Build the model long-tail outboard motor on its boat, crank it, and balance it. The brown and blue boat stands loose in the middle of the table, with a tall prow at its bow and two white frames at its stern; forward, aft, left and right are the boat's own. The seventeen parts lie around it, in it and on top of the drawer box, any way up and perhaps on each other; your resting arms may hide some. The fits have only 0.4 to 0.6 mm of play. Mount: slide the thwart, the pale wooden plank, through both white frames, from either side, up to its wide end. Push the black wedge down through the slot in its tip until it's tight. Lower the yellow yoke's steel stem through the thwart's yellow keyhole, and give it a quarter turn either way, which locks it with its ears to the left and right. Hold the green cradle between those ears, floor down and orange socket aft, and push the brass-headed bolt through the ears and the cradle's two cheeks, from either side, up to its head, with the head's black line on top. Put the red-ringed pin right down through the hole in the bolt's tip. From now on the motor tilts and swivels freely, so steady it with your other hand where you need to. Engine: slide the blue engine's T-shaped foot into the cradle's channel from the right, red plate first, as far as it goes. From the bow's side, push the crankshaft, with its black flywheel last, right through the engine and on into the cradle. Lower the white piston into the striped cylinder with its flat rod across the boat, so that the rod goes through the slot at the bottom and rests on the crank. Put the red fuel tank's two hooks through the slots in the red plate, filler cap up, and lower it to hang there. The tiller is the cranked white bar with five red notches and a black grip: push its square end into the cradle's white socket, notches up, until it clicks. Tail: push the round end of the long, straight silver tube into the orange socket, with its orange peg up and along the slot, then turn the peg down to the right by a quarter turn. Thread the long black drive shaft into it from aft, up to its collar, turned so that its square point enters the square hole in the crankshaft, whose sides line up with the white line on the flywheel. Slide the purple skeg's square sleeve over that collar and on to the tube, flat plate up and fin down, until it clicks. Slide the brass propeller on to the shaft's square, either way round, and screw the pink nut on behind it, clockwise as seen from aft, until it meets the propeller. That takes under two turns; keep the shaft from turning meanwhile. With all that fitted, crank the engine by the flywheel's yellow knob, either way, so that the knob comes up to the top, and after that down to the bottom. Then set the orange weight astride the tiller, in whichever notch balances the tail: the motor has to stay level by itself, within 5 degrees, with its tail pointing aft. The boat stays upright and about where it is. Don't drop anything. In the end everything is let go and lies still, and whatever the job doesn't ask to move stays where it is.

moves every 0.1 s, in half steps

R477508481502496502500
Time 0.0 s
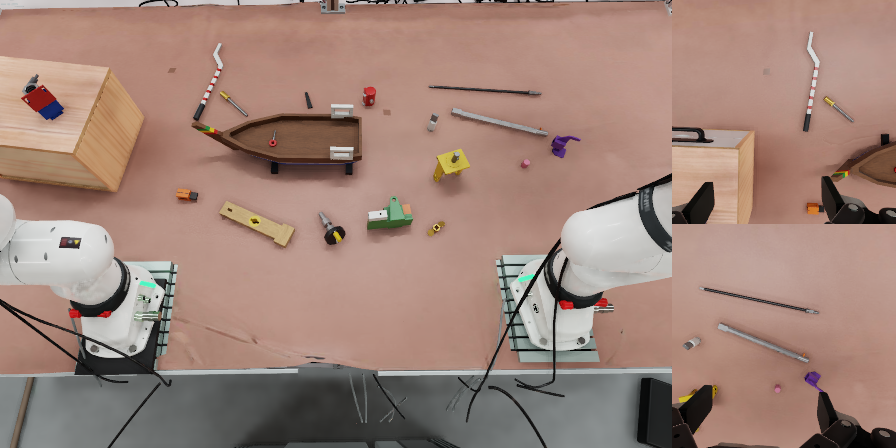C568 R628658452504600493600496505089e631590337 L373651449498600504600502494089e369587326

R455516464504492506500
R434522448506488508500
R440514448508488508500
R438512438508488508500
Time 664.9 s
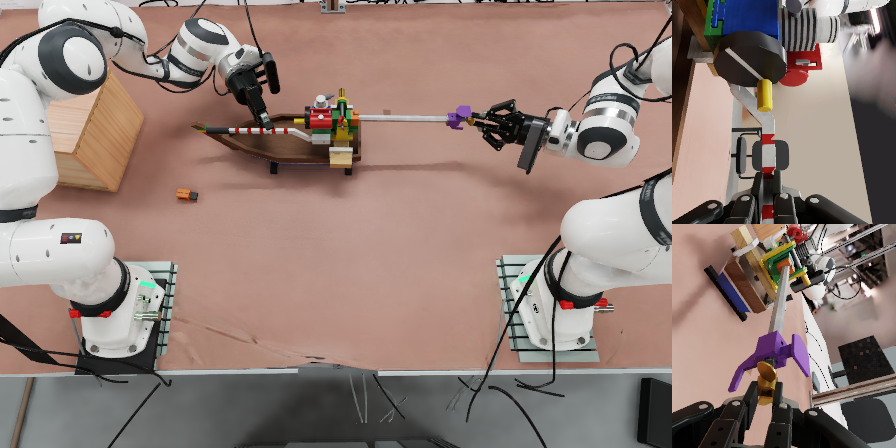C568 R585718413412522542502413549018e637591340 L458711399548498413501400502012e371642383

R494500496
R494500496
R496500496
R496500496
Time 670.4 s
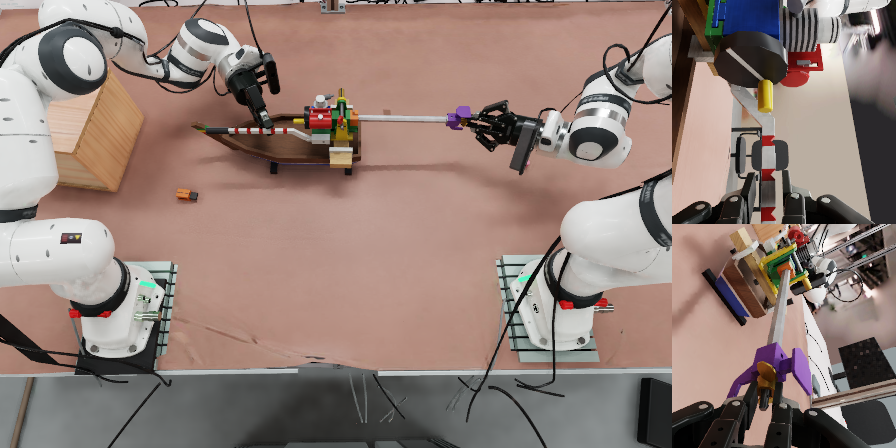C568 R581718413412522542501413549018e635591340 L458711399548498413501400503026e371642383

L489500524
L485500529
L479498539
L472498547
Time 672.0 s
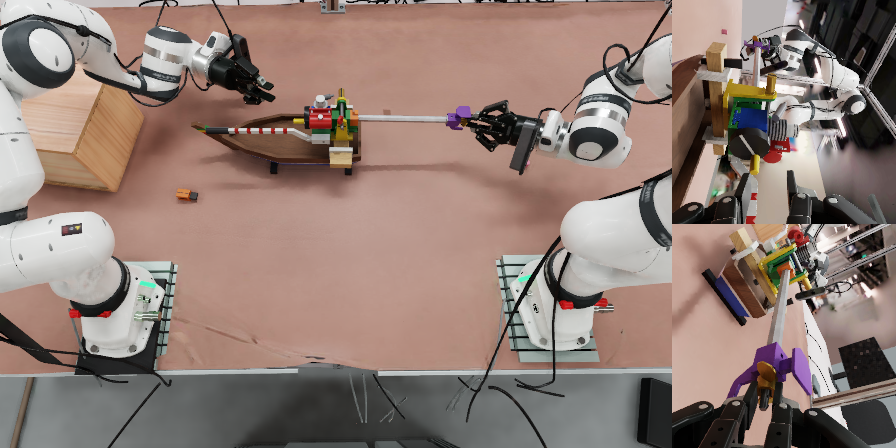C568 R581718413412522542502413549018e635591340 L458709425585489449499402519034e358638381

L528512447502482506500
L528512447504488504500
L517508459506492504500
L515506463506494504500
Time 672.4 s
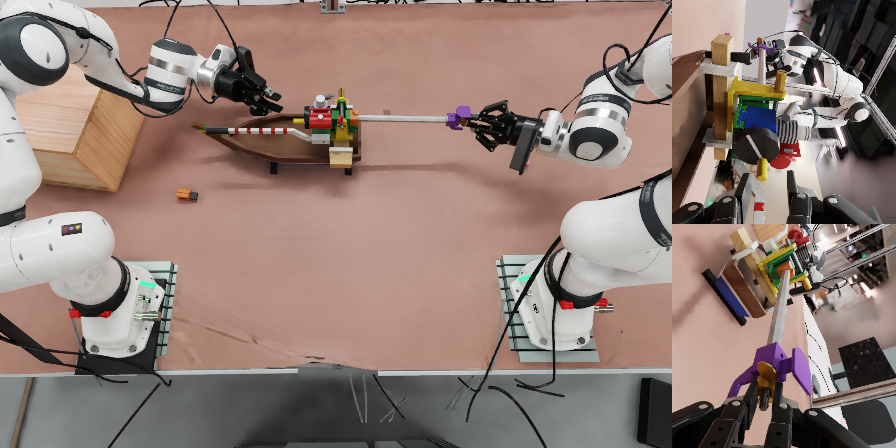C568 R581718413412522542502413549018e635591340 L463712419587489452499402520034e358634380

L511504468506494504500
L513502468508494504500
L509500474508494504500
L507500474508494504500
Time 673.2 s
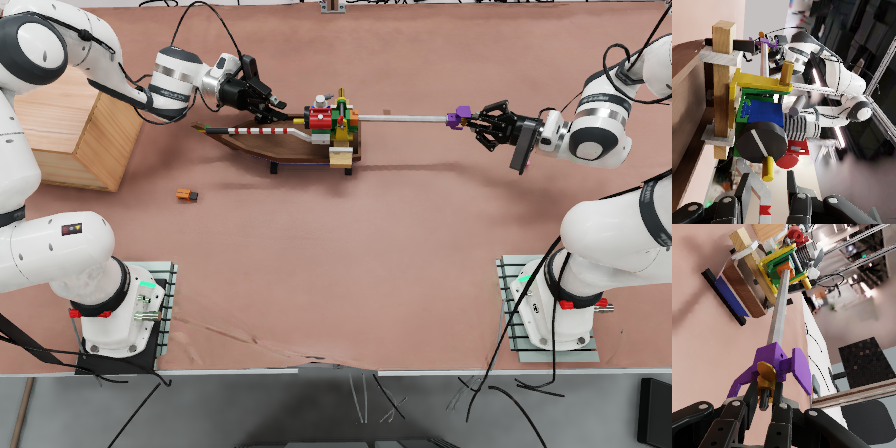C568 R581718413412522542502413549018e635591340 L466713414587489453498402521034e359633379

L505500476508494504500
L503498480508494504500
L501498484508496506500
L498498488508496506500
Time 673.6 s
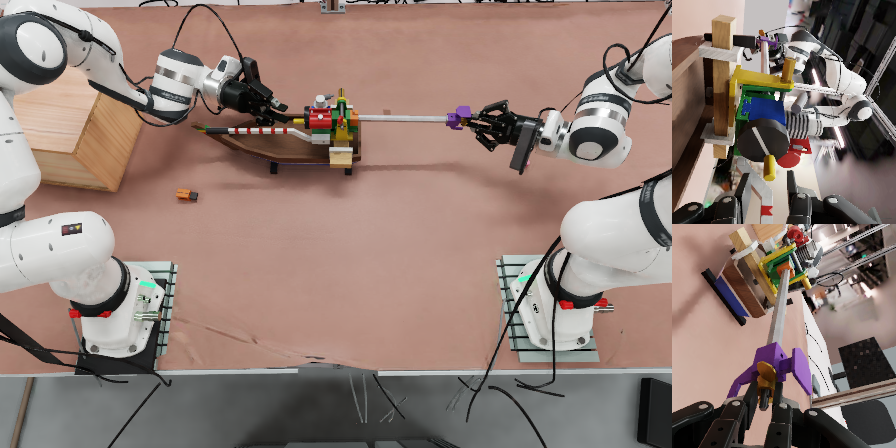C568 R581718413412522542502413549018e635591340 L467713412588488453498402521034e359632379

L498498490508496506500
L498498490508496506500
L498500490508496506500
L498498490508496504500
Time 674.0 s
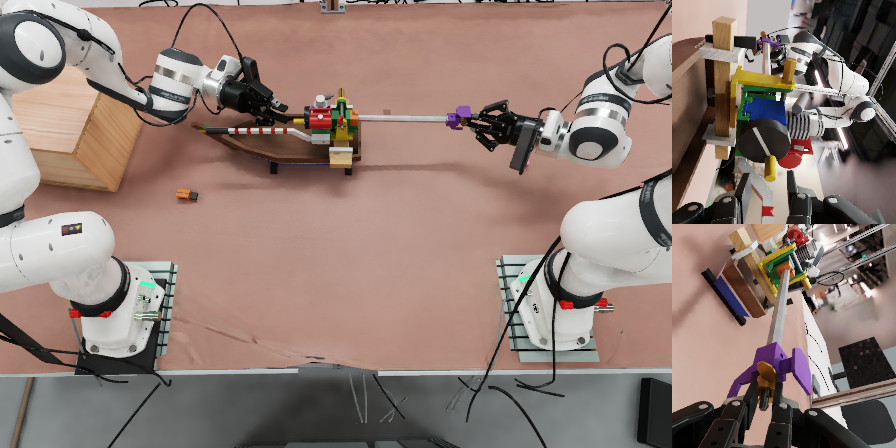C568 R581718413412522542502413549018e635591340 L467713412588490454499402520034e359631379

L496496492506496502500
L496498494
L496500498
L496502502
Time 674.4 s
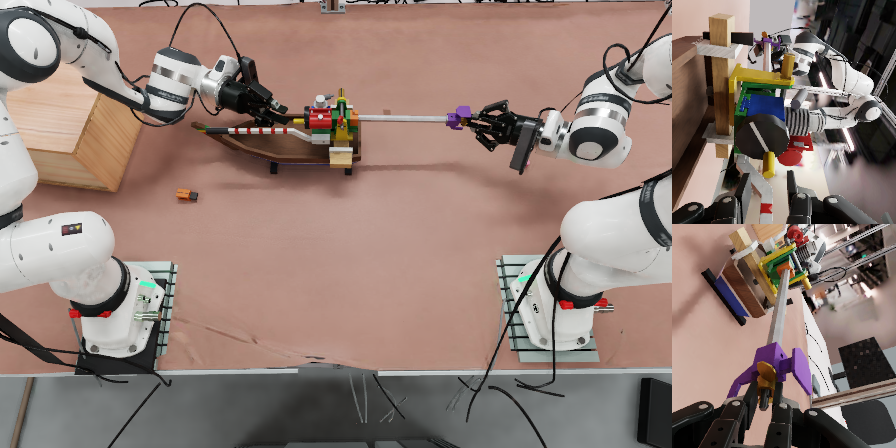C568 R581718413412522542502413549018e635591340 L467712410589493455501401517034e360627377

L498504504
L500502506
L502502504
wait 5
L510500498
L516500497
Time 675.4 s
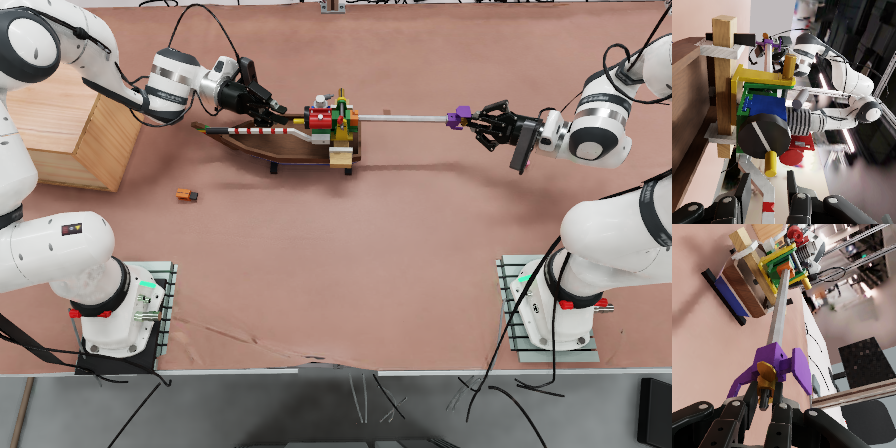C568 R581718413412522542502413549018e635591340 L467713410589493455501401517034e359627377

L522500493
L526500491
L528498489
L530498489
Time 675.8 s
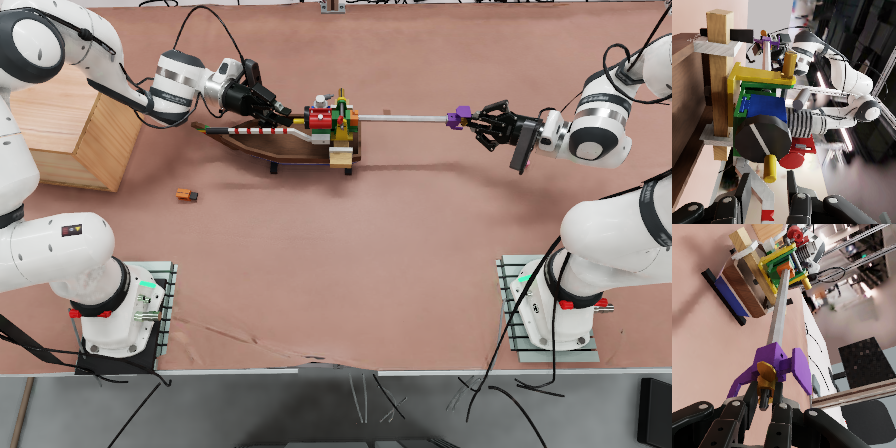C568 R581718413412522542502413549018e635591340 L470712409589492455500401517034e361628377

L522500493
L520500493
L518502493
L518502493
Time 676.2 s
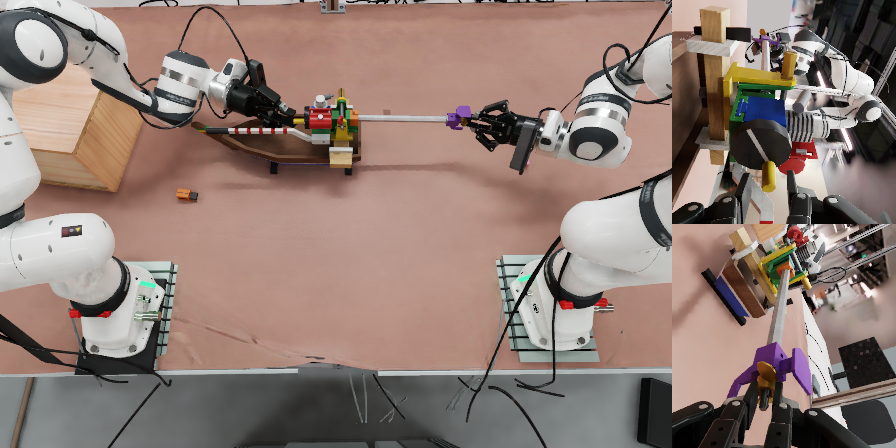C568 R581718413412522542502413549018e635591340 L473712408589492454499401517034e362628377

L518502491
L518500489
L516500489
L514500490
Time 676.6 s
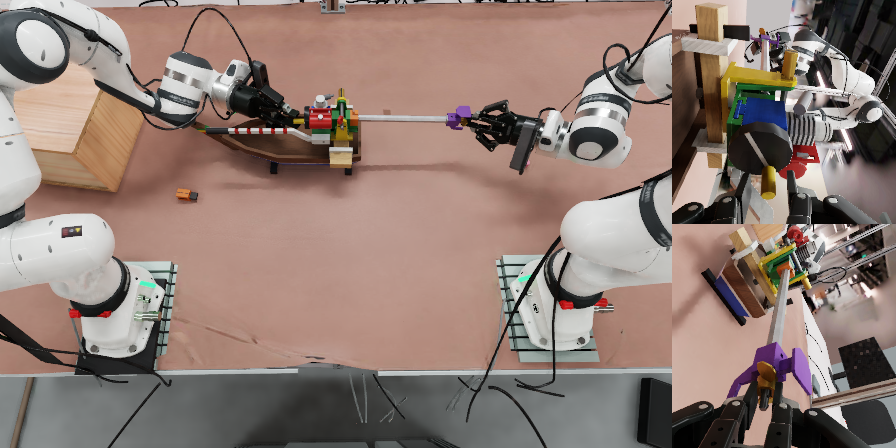C568 R581718413412522542502413549018e635591340 L475712407589491454499401517034e363628377

L510502492
L506502494
L504502496
L504502496
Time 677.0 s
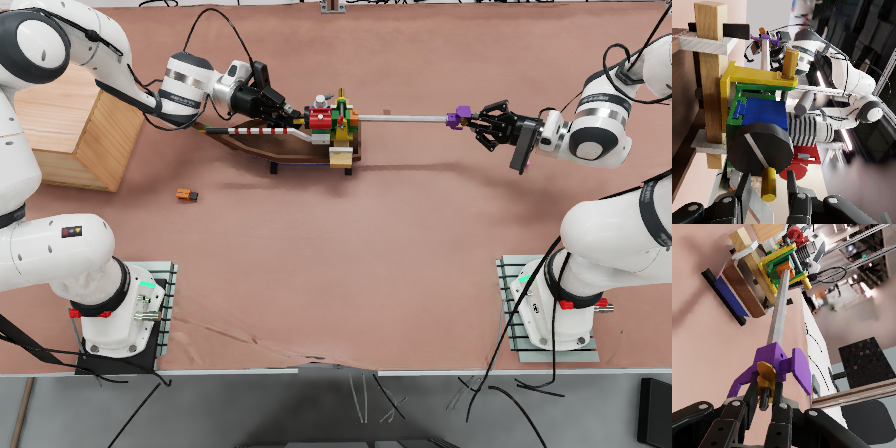C568 R581718413412522542502413549018e635591340 L475712407589492454499401517034e363628377

L504502496
L504500496
hold
hold
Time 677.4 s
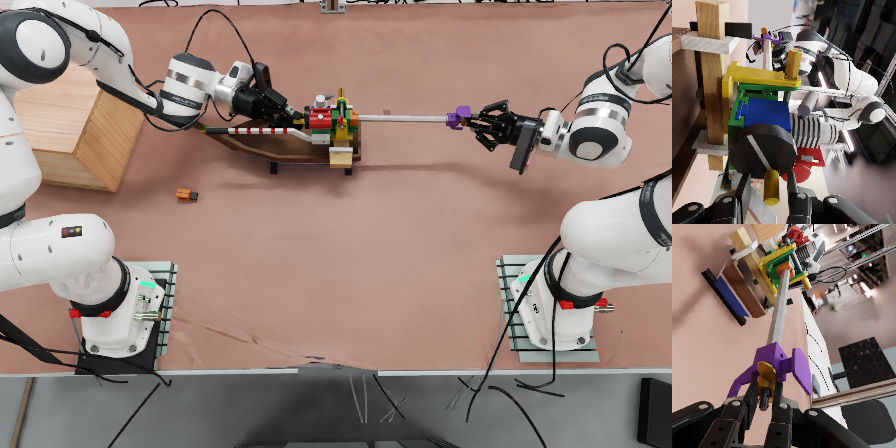C568 R581718413412522542502413549018e635591340 L476712406589492455500401517034e363628377

L496496502
L494496502
L496498502
hold
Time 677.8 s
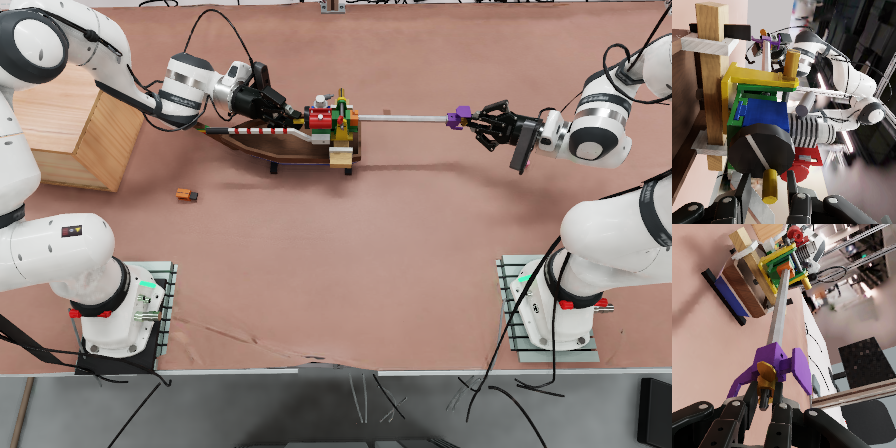C568 R581718413412522542502413549018e635591340 L476712406589492455500401517034e363628377

hold
hold
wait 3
L500500498500502502466
L500500498500502502466
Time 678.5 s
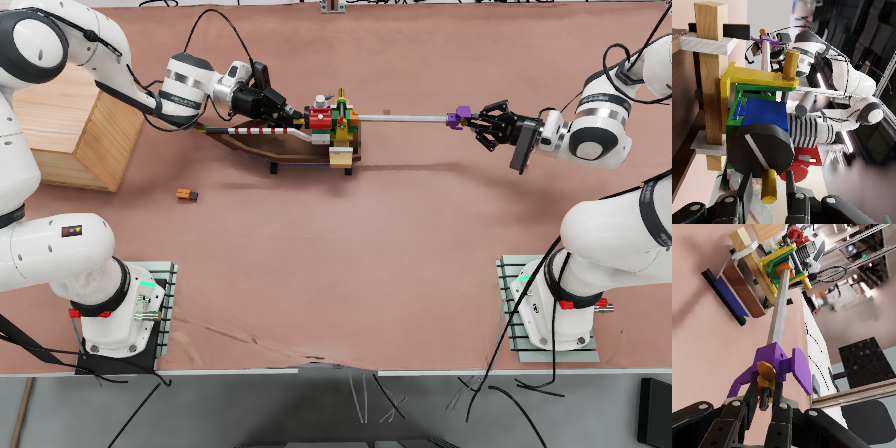C568 R581718413412522542502413549018e635591340 L476712406589492455499401517024e363628377

L500500498500502502469
L500500498500502502484
L500500498500502502487
L500500498500502502487
L500500498500502502487
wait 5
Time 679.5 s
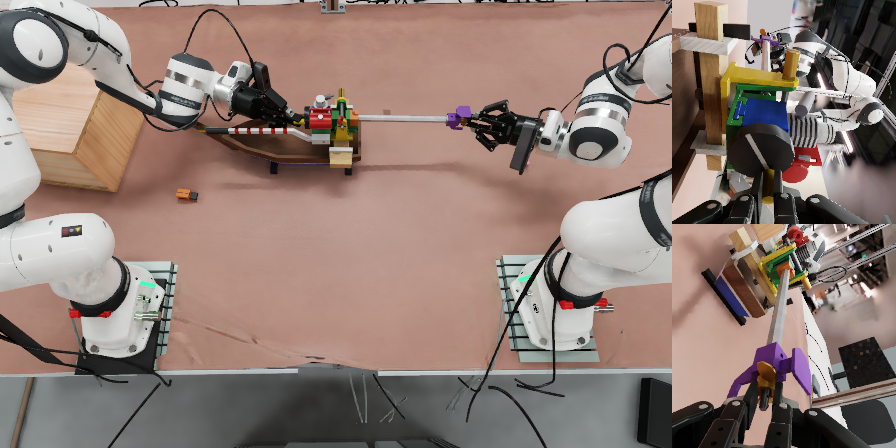C568 R581718413412522542502413549018e635591340 L476712406589492455500402517013e363628377

hold
hold
hold
hold
